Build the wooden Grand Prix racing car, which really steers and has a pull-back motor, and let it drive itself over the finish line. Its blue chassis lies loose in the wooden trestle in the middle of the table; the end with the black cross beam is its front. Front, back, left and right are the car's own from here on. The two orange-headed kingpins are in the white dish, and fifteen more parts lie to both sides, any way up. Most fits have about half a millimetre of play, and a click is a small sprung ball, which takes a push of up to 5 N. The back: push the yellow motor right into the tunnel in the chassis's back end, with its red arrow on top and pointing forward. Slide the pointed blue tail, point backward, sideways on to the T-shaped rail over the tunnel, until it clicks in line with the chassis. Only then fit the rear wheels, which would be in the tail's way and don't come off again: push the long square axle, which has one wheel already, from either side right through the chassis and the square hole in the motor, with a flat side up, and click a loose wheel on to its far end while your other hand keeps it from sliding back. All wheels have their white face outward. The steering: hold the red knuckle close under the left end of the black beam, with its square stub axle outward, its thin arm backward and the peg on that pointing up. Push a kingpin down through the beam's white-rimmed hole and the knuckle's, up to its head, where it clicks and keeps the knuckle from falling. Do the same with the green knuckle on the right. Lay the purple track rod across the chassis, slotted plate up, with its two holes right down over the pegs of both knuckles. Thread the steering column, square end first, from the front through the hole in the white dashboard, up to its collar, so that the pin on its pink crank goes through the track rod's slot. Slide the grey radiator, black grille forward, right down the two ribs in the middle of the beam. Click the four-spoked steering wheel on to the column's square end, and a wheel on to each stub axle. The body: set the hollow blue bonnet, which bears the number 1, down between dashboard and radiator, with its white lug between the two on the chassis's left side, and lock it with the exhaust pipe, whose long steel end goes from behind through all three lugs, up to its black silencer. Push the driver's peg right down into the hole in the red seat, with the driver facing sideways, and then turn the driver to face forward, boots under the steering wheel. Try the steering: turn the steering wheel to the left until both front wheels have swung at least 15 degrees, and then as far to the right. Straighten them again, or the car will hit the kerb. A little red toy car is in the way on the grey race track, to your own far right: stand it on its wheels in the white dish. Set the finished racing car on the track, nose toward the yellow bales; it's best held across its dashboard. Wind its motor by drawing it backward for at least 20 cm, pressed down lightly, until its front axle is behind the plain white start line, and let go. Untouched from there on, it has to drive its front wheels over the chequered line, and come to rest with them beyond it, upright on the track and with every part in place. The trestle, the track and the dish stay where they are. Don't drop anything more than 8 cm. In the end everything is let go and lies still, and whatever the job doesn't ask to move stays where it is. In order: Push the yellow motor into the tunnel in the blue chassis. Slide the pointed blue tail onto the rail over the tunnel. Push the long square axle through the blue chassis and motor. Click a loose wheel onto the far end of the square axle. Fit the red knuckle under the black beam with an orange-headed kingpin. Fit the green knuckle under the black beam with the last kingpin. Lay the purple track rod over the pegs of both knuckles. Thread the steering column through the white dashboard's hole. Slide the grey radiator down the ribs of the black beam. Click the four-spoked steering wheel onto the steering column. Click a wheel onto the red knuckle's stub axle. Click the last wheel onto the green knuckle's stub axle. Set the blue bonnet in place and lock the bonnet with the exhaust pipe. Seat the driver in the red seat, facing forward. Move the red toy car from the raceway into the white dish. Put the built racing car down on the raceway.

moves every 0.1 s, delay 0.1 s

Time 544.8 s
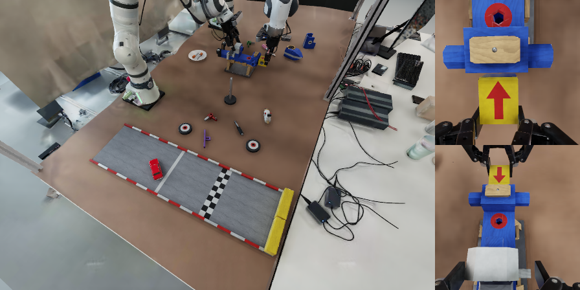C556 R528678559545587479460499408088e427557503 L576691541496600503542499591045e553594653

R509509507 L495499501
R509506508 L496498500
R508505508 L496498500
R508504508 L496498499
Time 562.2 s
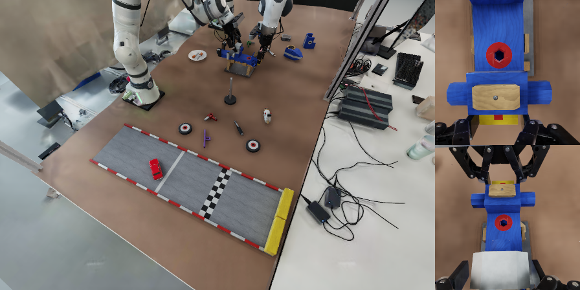C556 R531681561547586478457500410082e430559505 L566690545492600503544500590055e552587657

R483471507 L502464498
R477459506503505502480 L514448506500501499532
R473452501505511503480 L525438516500502497532
R479462492506514504483 L534451526499503496529
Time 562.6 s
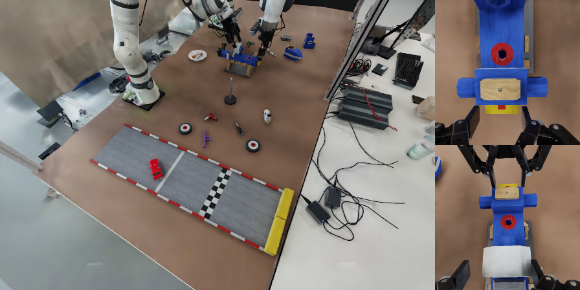C556 R528671565546586479454503411070e425556504 L568680545494600502543501590067e552583659

R487474486507515504492 L538467533499504496520
R493488482507515505500 L538484540500505496510
R495498484505512505500 L526495532500504497500
R497502485506512505500 L525500530498505497500
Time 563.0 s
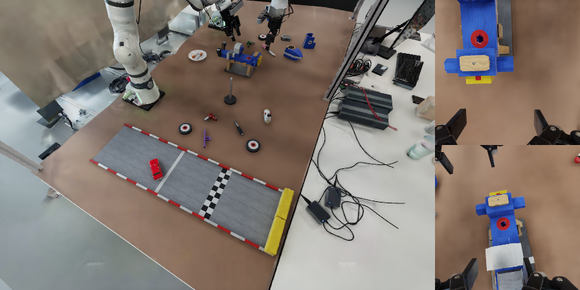C556 R527663562542588480443508418062e420553502 L580671554499600501545499589087e552575666

R499502486507513505500 L526502529497506496500
R501500486508515505500 L530502531497506496500
R501499489506512504500 L525500526497505496500
R503499490507513504500 L527501527497506495500
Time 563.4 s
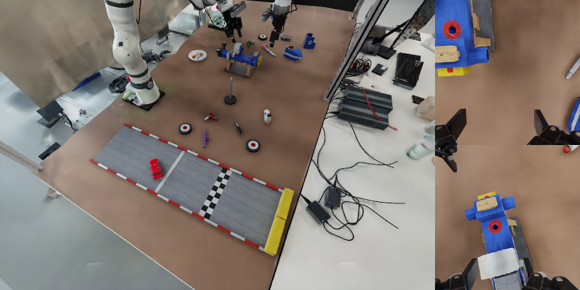C556 R528663558537591481435511425062e420553501 L589672561501600500547500588087e554571672

R504500490507514504500 L528502528497507495500
R506500489508516504500 L532503531497508494500
R506500491507514504500 L527502525497507495500
R506501491507514504500 L529504526497507494500
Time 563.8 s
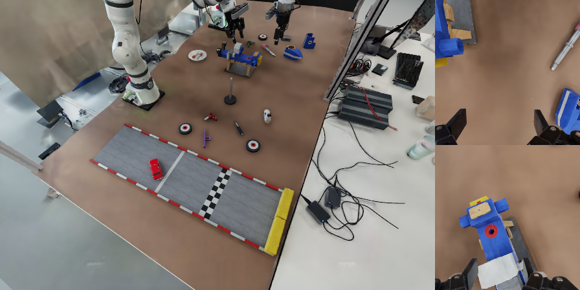C556 R530663554533593483427514433062e420553499 L597673569504600497551501586087e555567678

R507503491508515504500 L530505526497508494500
R508504490508516505500 L533507529497509493500
R507504492507514504500 L528505524497508494500
R508506492507514504500 L529507524497508494500
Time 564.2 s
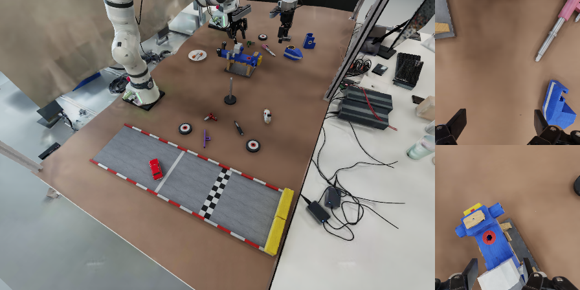C556 R532662551529595486419516443062e421553498 L606676577507600494554501584087e556565683

R509507493508515505500 L531508525497508493500
R510508493509516505500 L534510527497509493500
R509508495508513505500 L528508522498508493500
R510509495508514505500 L529510522497509494500
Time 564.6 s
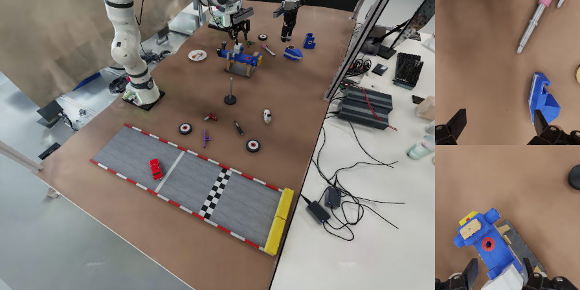C556 R534662547526596489413518454062e422553497 L615679585510599491558502582087e557564687

R510509495508515505500 L530512521497510493500
R511510494509516505500 L533515523496510493500
R510509496508513505500 L527512518497509494500e516504517
R511510495508514505500 L526517515497509494500e522509517
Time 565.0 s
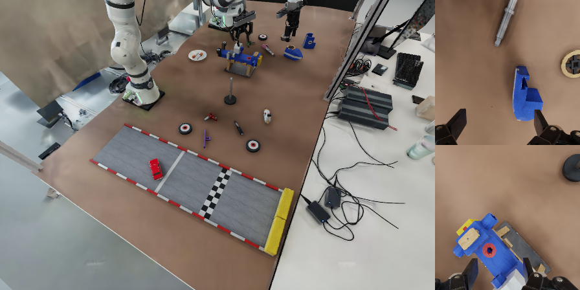C556 R536663545522597492408518465062e424554496 L624683592514598487562501578087e560564690

R512510495509516505500 L526523511496509495500
R513511494510517505500 L526528507495509496500
R515512492512520506500 L520533499496508497500
R517514490513522506500 L515535492497507498500
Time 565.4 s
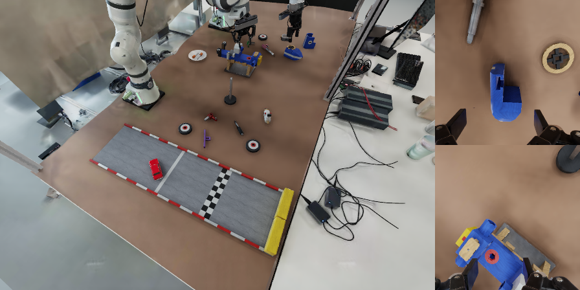C556 R538665542518598497404517479062e426555495 L631689599517597485566500575087e565566694

R520516489514524506500 L509526487498506498500e527525502
R521518490515525506500 L506515485498505498500e523521504
R522520492515525506500 L507505484497503499500
R522521493516525506500 L508500485497502499500
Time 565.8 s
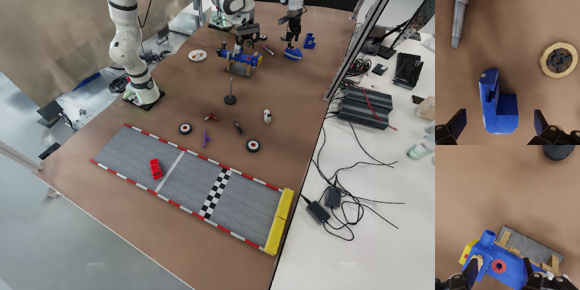C556 R542668536513599505401513502062e430557492 L631696599517597484569500573087e569570695

R522523495516525505500 L508498487498501499500
R522524496516526505500 L507498488
R520526499514524505500 L505500490
R518526502513521505500 L503501494e511510507
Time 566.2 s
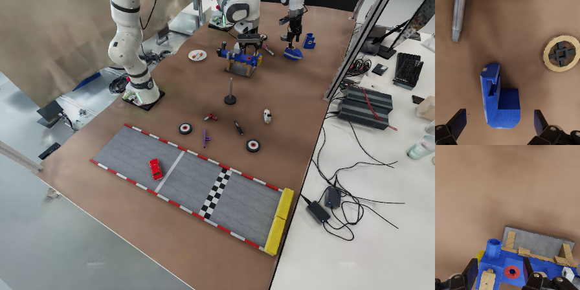C556 R547673533512598516404507526062e434560490 L633695596518597482569500572087e572572696

R516525505511518504500 L502502498e510508508
R513522507509514503500
R511519507506510502500
R509517508505507502500 L499500501
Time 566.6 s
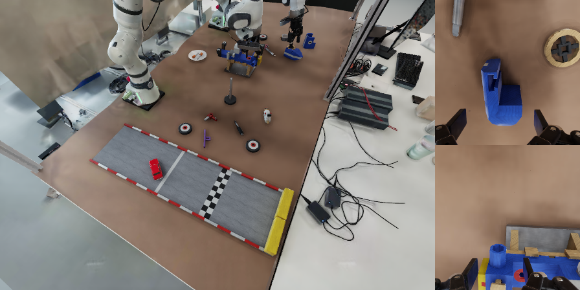C556 R549679533511597521407503537062e438563489 L634696595517597482569501572087e574574697

R508515507504506502500 L497499501
R508514508503505502500 L497498501
R508515508503505501500 L498499501e503501506
R508513508503504501500 L499499502e503501506
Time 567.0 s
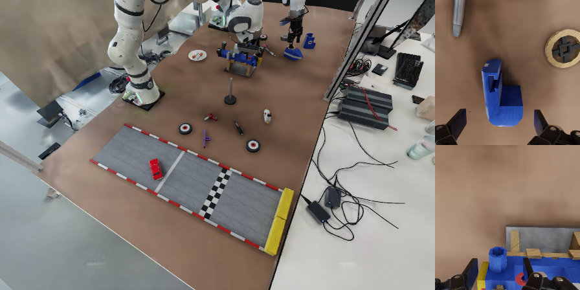C556 R550682533511597522408502539062e440564488 L633696595517597483569500572087e575574698

R507511507503504501500
R507508507503504501500
R507506507502504501500 L499502501
R506506506502504501500 L498502500
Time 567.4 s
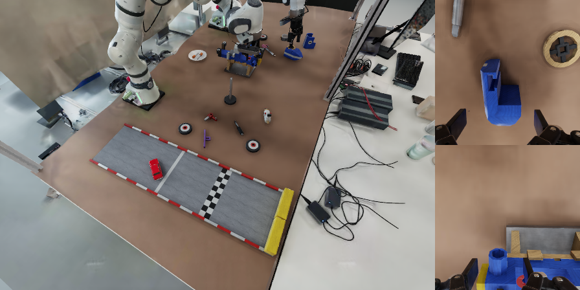C556 R550683534511597522408502539062e441565488 L634695596518597483569500572087e575575698

R506506506502504501500 L498501500
R505506505502503501500
R504505503
R503503501
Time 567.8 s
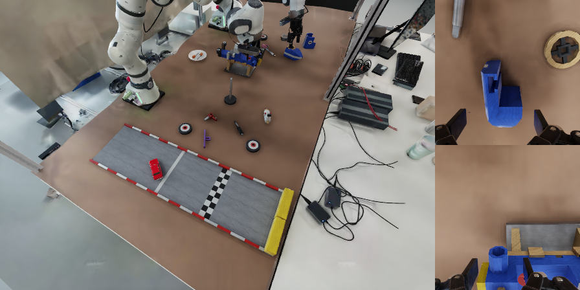C556 R551684535511597524409500542062e442566489 L633696596518597483569500572087e575575699

hold
hold
R499498500
R498498500
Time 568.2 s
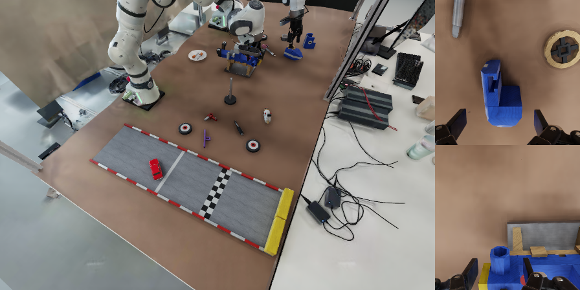C556 R552684536511596524409500542062e443567489 L633696596517597483569500572087e575575699

R498499500
R498499499
R498499499
R498499499
R498499499
R498499499
R498499499
R498499499
R498499499
R498499499
R498499499
R498499499
R498500499
R497500499
R497501499
R498500500
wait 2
